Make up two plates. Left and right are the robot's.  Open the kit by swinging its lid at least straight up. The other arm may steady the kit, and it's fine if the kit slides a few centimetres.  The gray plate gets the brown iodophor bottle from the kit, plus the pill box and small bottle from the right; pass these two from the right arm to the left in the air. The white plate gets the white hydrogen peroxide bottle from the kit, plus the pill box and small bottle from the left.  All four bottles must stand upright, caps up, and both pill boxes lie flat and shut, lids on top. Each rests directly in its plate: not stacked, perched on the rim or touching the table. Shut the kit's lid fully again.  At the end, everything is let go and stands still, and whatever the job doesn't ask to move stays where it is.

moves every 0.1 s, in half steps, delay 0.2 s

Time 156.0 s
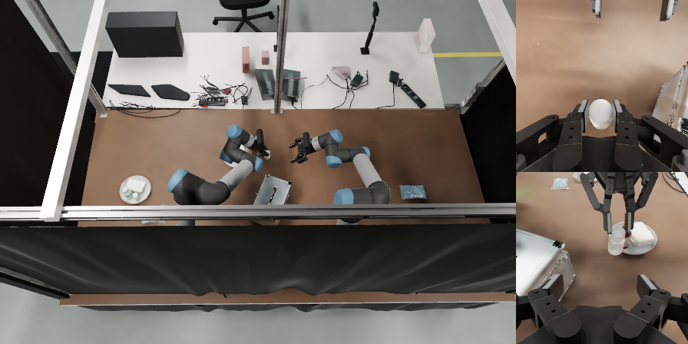C562 R547950519421562498498500600085 L510957528561579507511499401027

L241522528501474498490
L289516518501478498490
L293516508501480498490
L337512501501484498490
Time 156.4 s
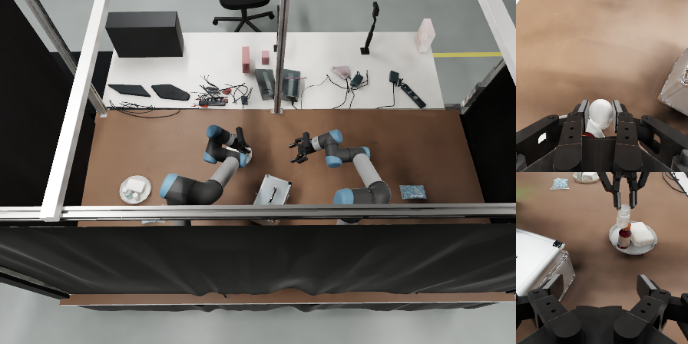C562 R547950519421562498498500600085 L482960533560579512521499402027

L386506498503488499490
L427502497503492499490
L462498497
L480496497
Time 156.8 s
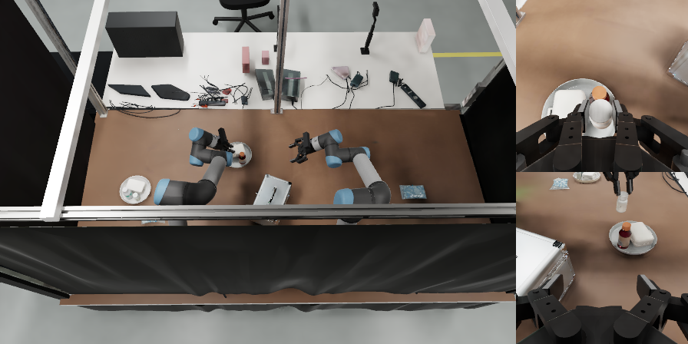C562 R547950519421562498498500600085 L464962534559579516527499404027

L491494499
L496494500
L497494501
L500494500
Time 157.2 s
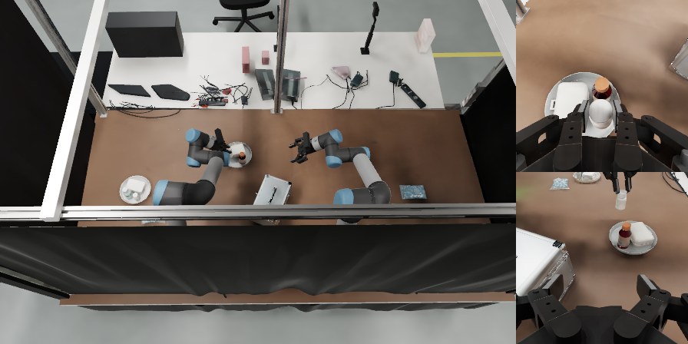C562 R547950519421562498498500600085 L462963533559579517528500404027

L500494500
L500494500
L500494500
L500494500
L500496500
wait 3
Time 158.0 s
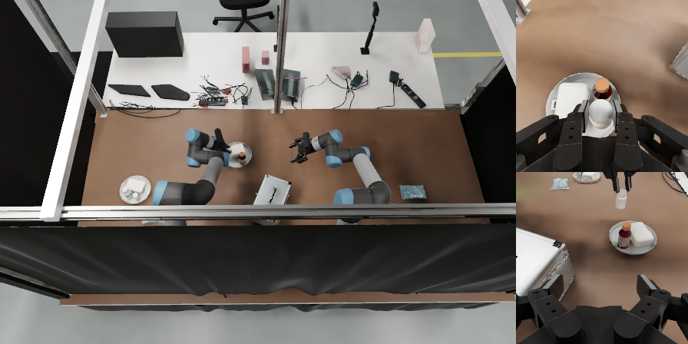C562 R547950519421562498498500600085 L462962533559579518528500404027

hold
L500512500
L500524500
L500536500
L500546500
L498550499
L498546499
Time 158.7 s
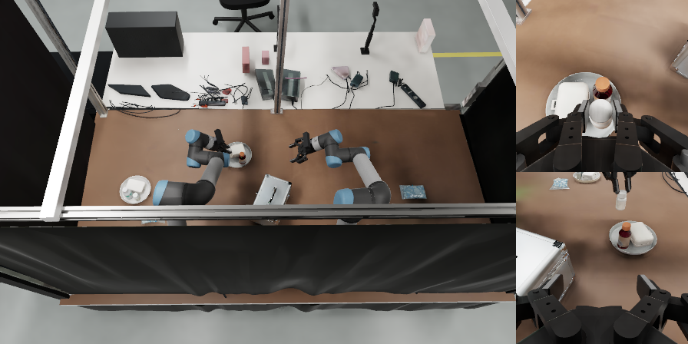C562 R547950519421562498498500600085 L462964533559578518528501404027

L499548497
L501550498
L501552498
L501554498
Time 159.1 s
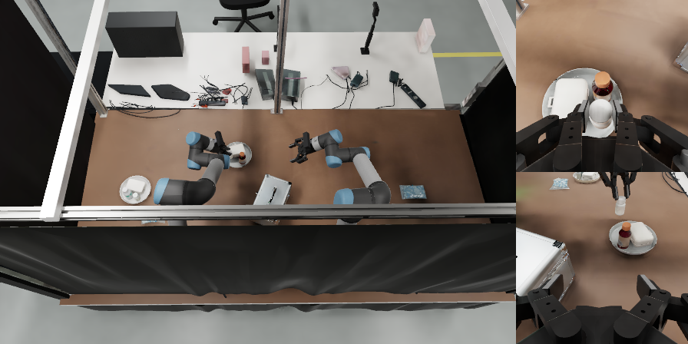C562 R547950519421562498498500600085 L462969533559578518528501404027

L501556498
L501546498
L511544502
L518540504
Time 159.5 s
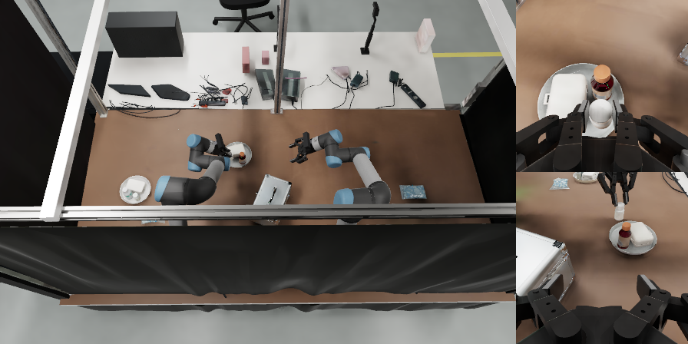C562 R547950519421562498498500600085 L461975533559578518528501404027

L526538507
L531536507
L527542505
L520546503
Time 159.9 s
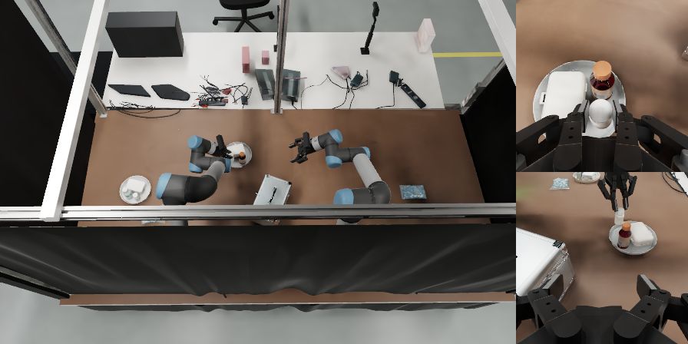C562 R547950519421562498498500600085 L463979534559578518529501404027

L513550501
L507554500
L506556499
L503556499
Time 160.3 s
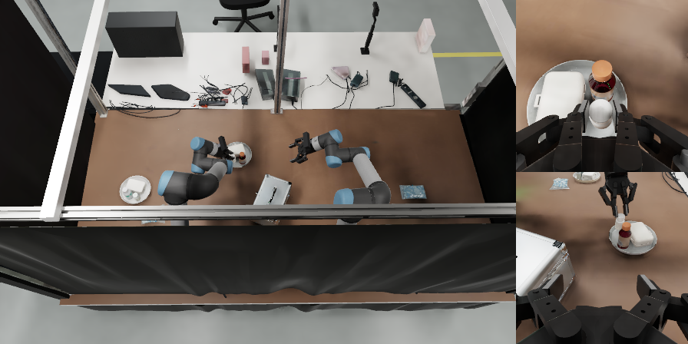C562 R547950519421562498498500600085 L465983534559578518529501404027

L503550499
L503544499
L503534499497500501514
L504524498497500501513
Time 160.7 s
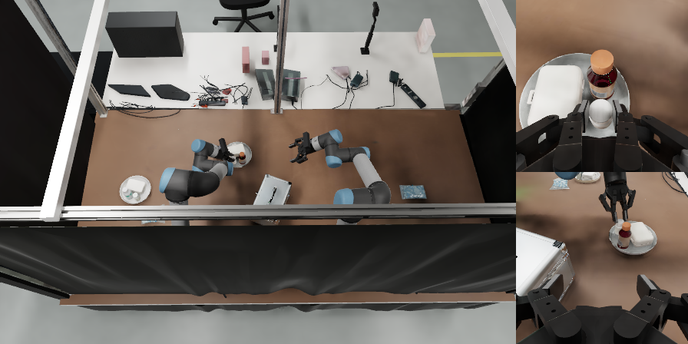C562 R547950519421562498498500600085 L465989534559578518529501404027

L504516498497500501513
L504512498497500501513
L503510499497500501512
L503508499
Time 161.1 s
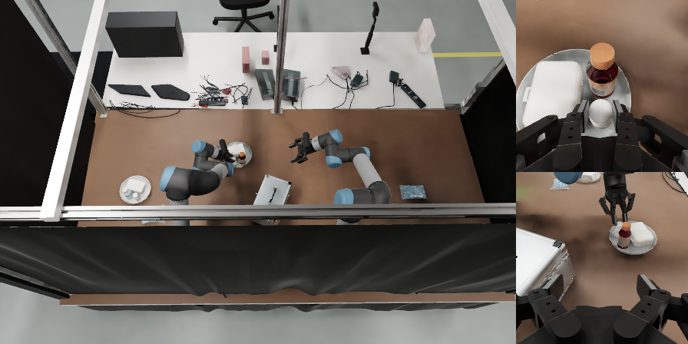C562 R547950519421562498498500600085 L465991534559578518529500404040

L503508499
L503508499
L503506499
L503506499
L503506499
L503504499
L497486498
L490466496
L484426495
L482392496
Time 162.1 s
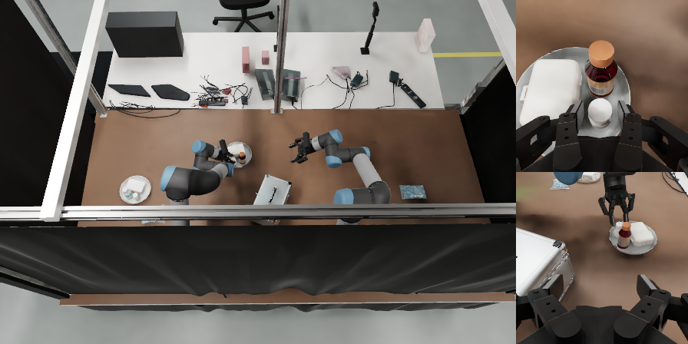C562 R547950519421562498498500600085 L465991534559579517529499404040

L483364497
L487348499
L491340499
L494340501
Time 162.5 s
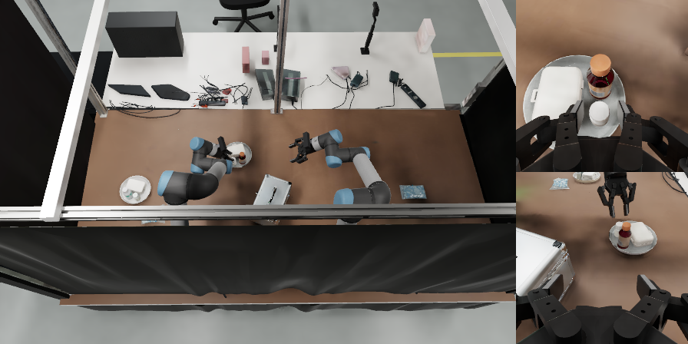C562 R547950519421562498498500600085 L463979533559579517529499404040

L497362501503500499540
L497386501503500499540
L497422501503500499540
L497450501503500499540
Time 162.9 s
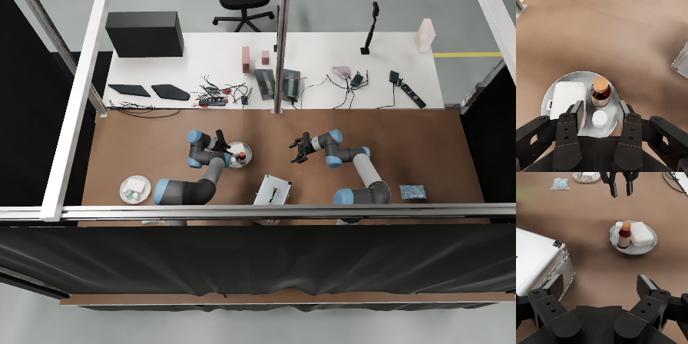C562 R547950519421562498498500600085 L463962533559579517529499404040

L497470501503500499535
L497482501502500501520
L499488502500500500505
L499490502
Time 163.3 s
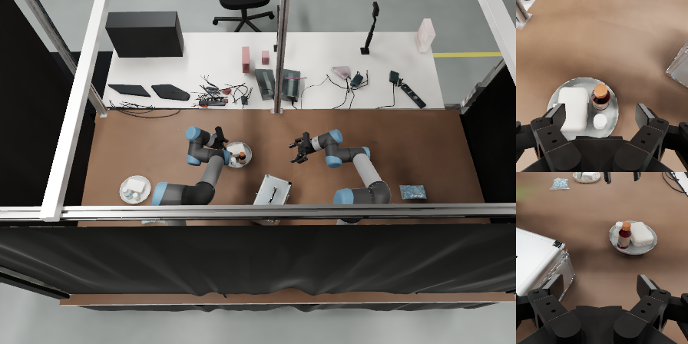C562 R547950519421562498498500600085 L463957533559579517529499404080

L499492502
L499492502
L499494502
L499494502
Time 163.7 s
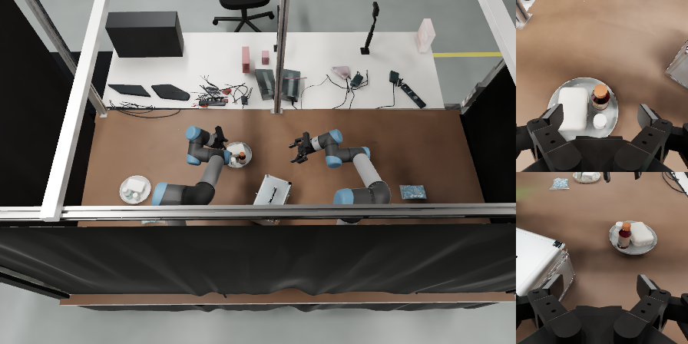C562 R547950519421562498498500600085 L463956533559579517529499404085

L499494502
L499496502
hold
hold
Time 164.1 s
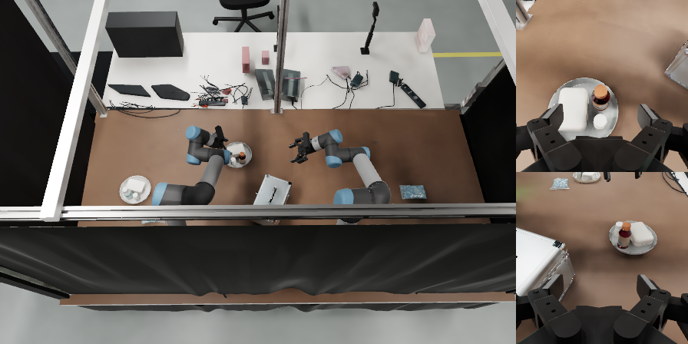C562 R547950519421562498498500600085 L463956533559579517529499404085

hold
hold
hold
hold
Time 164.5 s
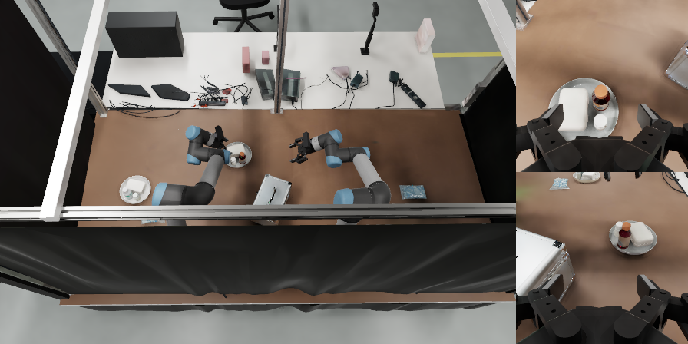C562 R547950519421562498498500600085 L463956533559579517529499404085

hold
hold
hold
hold
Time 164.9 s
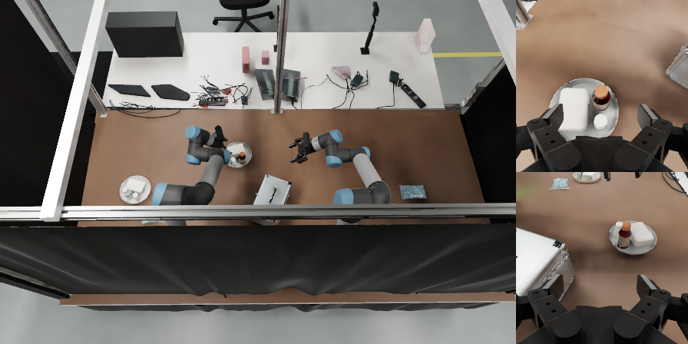C562 R547950519421562498498500600085 L463955533559579517529499404085

hold
hold
hold
hold
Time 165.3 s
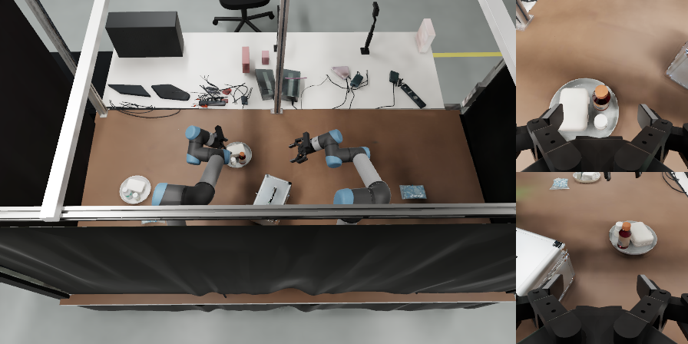C562 R547950519421562498498500600085 L463955533559579517529499404085

done
